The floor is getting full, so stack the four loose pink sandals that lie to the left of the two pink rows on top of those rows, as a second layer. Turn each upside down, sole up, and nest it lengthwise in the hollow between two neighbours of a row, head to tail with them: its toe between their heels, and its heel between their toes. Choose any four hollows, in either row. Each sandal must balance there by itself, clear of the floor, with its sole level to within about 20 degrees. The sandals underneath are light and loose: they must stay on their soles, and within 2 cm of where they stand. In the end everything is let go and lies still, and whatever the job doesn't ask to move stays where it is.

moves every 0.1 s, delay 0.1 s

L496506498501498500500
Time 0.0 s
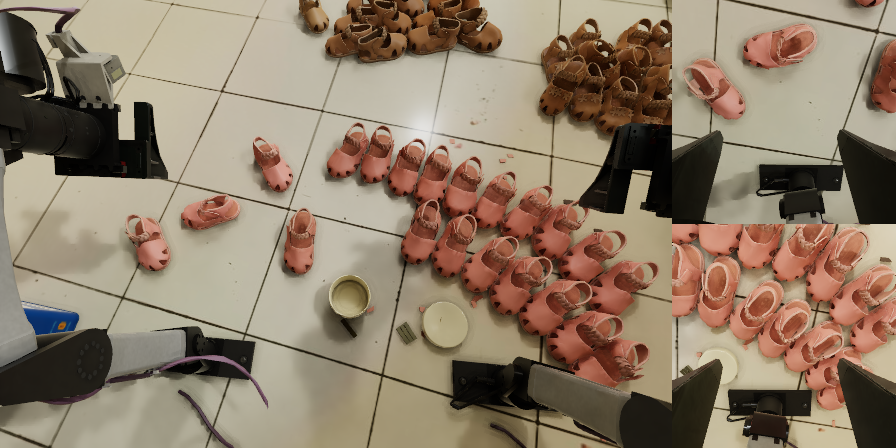C570 R590605294501588548600504492087 L413607314500590544600502495087

L492513495502496500500
L482526489504491501500
L473532482508487501500
L468539476509484502500
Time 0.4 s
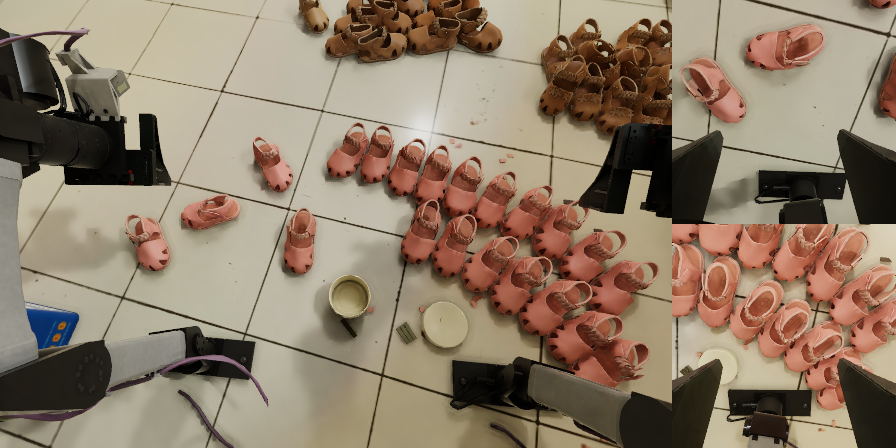C570 R590605294501588548600504492087 L410615313498589545600502500087

L467543475508482502500
L467547476507482501500
L466548477507481501500
L466548477508482501500
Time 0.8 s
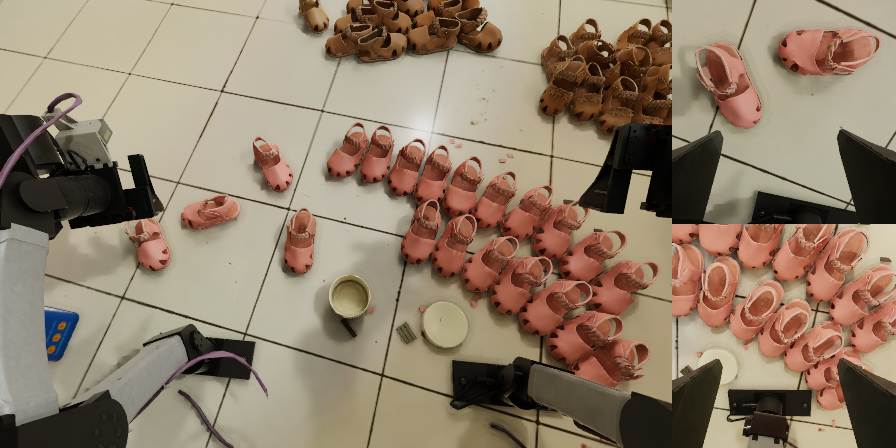C570 R590605294501588548600504492087 L397631306486585551598504520087

L468548477508482501500
L471547483508484500500
L474546490508485499500
L483535498507489499500
